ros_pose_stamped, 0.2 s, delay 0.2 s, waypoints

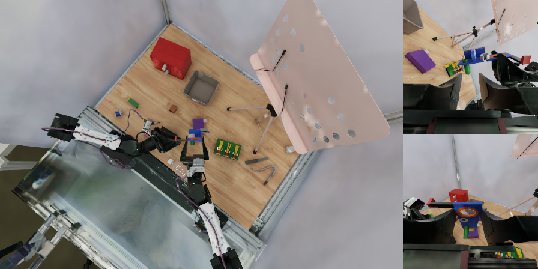R 240 -29 308, 78 57 27, 60 -80 -2, 58. L 197 43 219, 88 -47 10, -30 -38 88, 43. Camera 170 -107 1087, 13 8 -99, 60 -80 1
right_pose: {position: {x: 0.2403, y: -0.0294, z: 0.3077}, orientation: {x: -0.577, y: -0.182, z: -0.754, w: 0.257}}
right_gripper: {position: 0.0579}
left_pose: {position: {x: 0.1971, y: 0.0426, z: 0.2188}, orientation: {x: 0.644, y: 0.195, z: 0.525, w: 0.522}}
left_gripper: {position: 0.0428}

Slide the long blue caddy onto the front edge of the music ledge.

right_pose: {position: {x: 0.2381, y: -0.0283, z: 0.3404}, orientation: {x: -0.529, y: -0.141, z: -0.791, w: 0.273}}
right_gripper: {position: 0.0167}
left_pose: {position: {x: 0.2025, y: 0.0355, z: 0.2308}, orientation: {x: 0.622, y: 0.210, z: 0.522, w: 0.545}}
left_gripper: {position: 0.0424}
